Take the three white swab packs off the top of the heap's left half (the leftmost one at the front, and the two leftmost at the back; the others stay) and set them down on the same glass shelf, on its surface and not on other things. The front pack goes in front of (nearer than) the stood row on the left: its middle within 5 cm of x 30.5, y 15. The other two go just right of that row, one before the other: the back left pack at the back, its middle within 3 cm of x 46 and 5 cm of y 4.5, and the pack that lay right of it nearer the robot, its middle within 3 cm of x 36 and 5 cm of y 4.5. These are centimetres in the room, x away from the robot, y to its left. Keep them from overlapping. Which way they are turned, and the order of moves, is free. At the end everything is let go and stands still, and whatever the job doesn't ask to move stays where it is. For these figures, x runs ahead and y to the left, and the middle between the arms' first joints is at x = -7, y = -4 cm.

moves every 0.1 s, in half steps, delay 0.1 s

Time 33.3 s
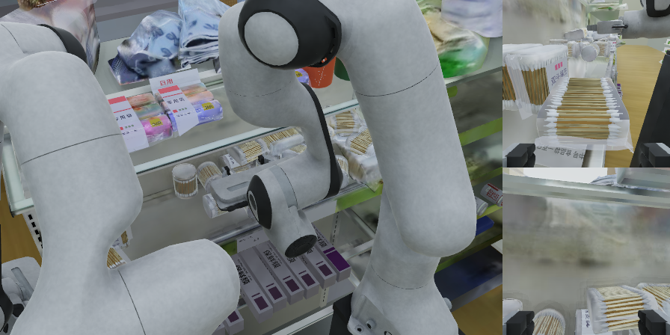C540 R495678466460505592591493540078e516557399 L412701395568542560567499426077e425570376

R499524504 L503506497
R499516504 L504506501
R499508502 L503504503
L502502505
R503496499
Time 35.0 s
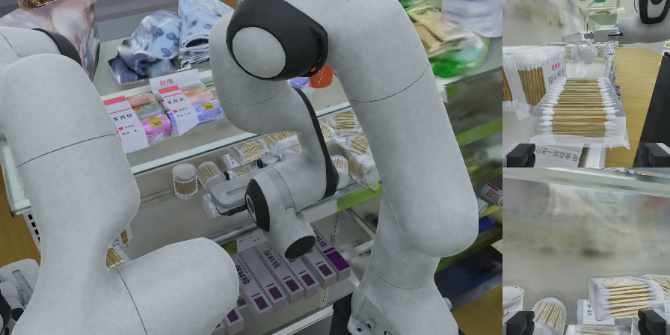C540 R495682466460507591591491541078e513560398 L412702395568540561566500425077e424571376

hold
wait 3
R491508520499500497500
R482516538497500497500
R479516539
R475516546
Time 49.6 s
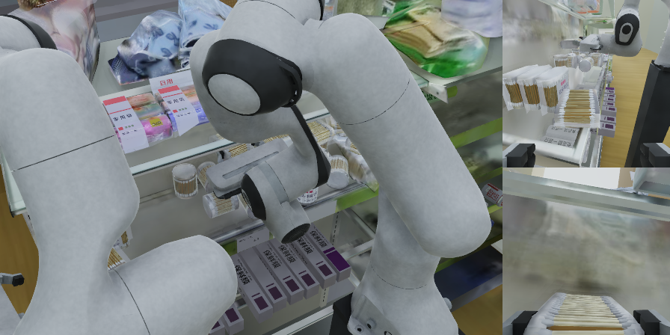C540 R489674477455489588589484544071e506566391 L400687381568541560566499425077e423563365

R466450418500494506500
R485456435
R485458437498500499500
R481464436497500497500
R470468430495498496500
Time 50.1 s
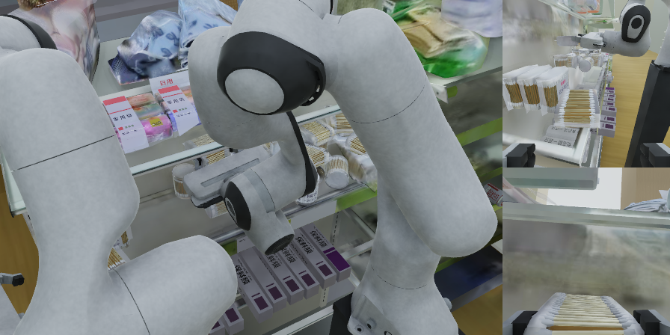C540 R476669465449487585586491550071e510562385 L400687381568541560566499425077e423563365

R483472441495498496500
R476478442491498495500
R470482442490498492500
R459486438488498491500
R472486449493500491500
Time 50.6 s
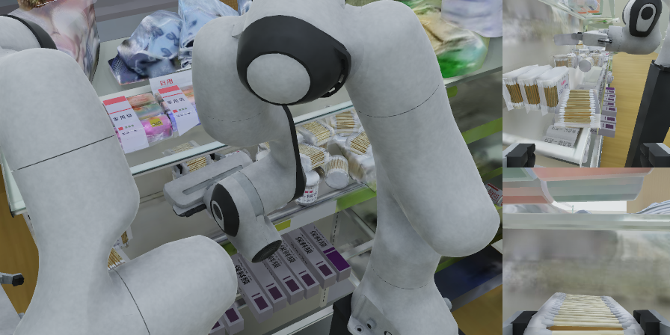C540 R467668456445491583583495555071e513558383 L400687381568541560566499425077e423563365

R470494449489500490500
R468504448488500487500
R461512443484498486500
R472506454488500487500
R477520458486502484500
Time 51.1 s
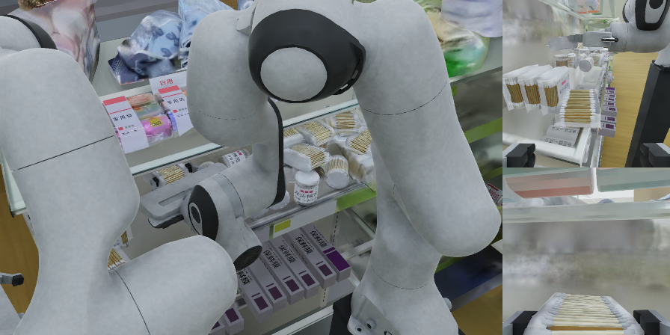C540 R453671446441501581581499559071e515557381 L400687381568541560567499425077e423563365

R479536463483502481500
R478554462480502480500
R487544472485502482500
R498562489489508479500
R509580503487512476500
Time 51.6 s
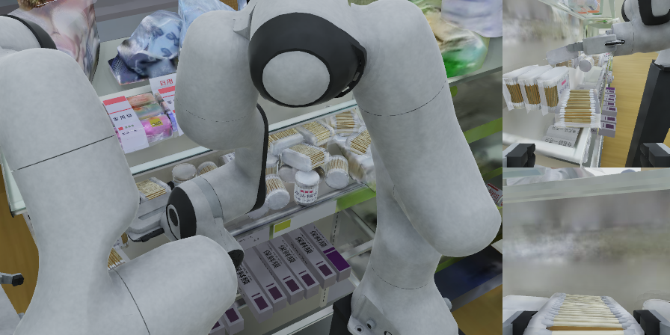C540 R446677438441515579580502560071e514558380 L400687381568541560567499425077e423563365

R516582510488512474500
R515584518495508479500
R511580523499506485500
R513576522502504488500
R515576518503504492500
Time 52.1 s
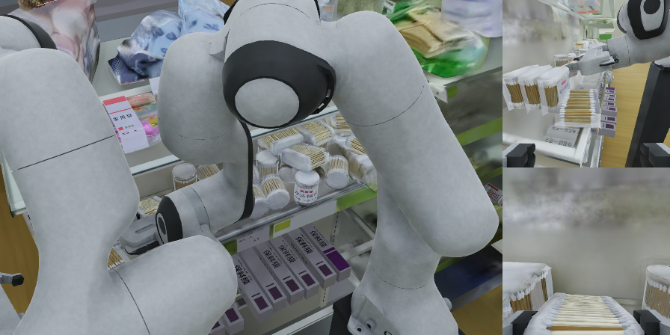C540 R445692439445525580582499557071e506566380 L400687381568541560567499425077e423563365

R517556512503504492514
R523546508500504494507
R526534505500504494505
R525518507502504494500
R526496503502504494500
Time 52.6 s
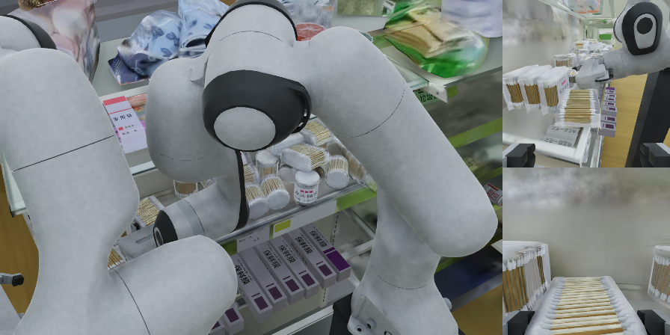C540 R444698440446525580582499557077e501572380 L400687381568541560566499425077e423563365

R530480500502504494500
R538458488502504494500
R545438476502504494500
R547440477502502494500
R545446480503502492500
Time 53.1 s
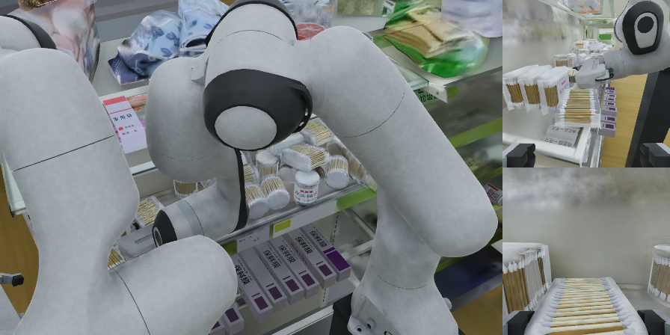C540 R444696439446525580583500556077e502571380 L400687381568541560566499425077e423563365

R545460487503502491500
R543470492505502491500
R540478495505502491500
R538482495506502489500
R534482495505502491500
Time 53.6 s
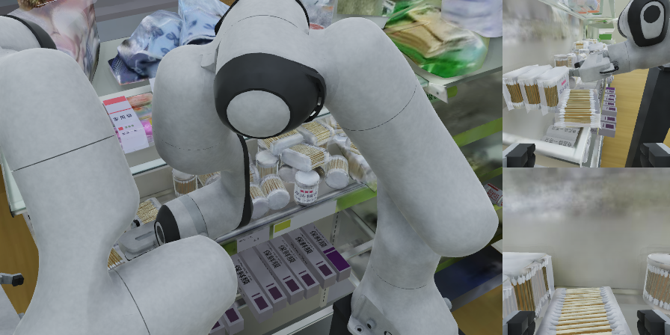C540 R446693438447526581583499555077e505566380 L400687381568541560566499425077e423563365

R529484498504500495500
R519488500
R509494503
hold
R495502502
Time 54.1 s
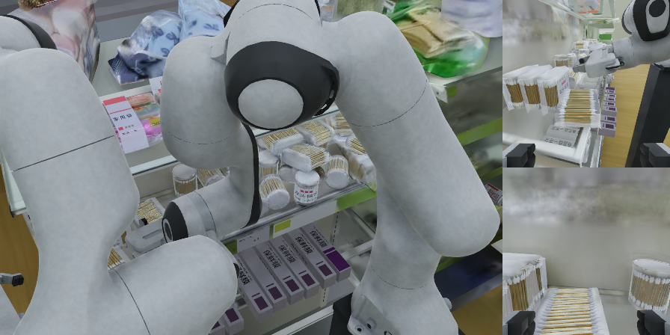C540 R450690437448526581583497555077e507564379 L400687381568541560567499425077e423563365

R493504502
R494506500
R494506500
R494506500
R496506501
R496506501
R496506501
R496506501
R496506501
R496506501
R497506501
R497504501
hold
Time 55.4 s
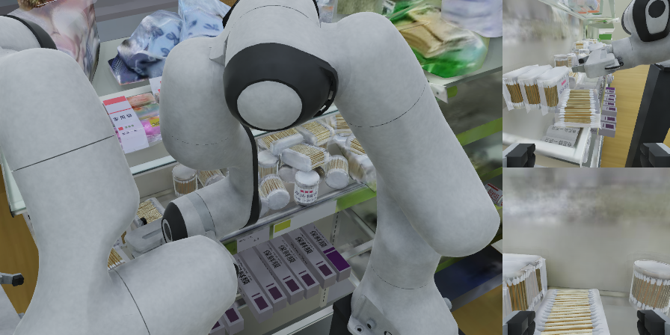C540 R449691437448525581583496555077e507564379 L400687381568541560566499425077e423563365

hold
hold
hold
R516490514502502484495
R533480531505502468495
R555472548509508458493
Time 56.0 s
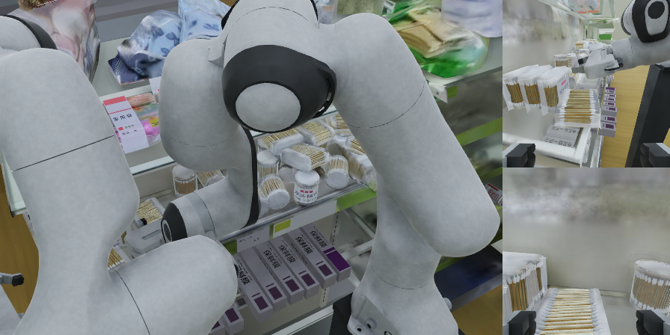C540 R450691438448526581583491556067e507564379 L400687381568541560566499425077e423563365

R572462560508514454493
R571460549505514463493
R582458545504522472493
R589460543506528479493
R590464539504530482493e538464501
